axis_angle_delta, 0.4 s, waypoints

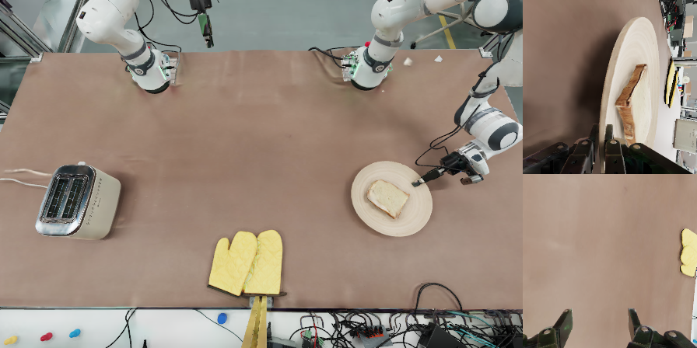R 59 -185 266, 60 10 -79, 78 13 61, 59. L 551 627 42, 40 -77 -50, 23 -44 87, 7. Camera 826 28 938, -33 -2 -94, 0 100 -2

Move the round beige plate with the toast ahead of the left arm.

right position: 0.0 0.0 0.0; rotation: -0.60 0.17 0.78 0.1; gripper: 6.0
left position: 0.3 0.9 -0.6; rotation: -0.59 -0.44 0.67 2.2; gripper: 0.0
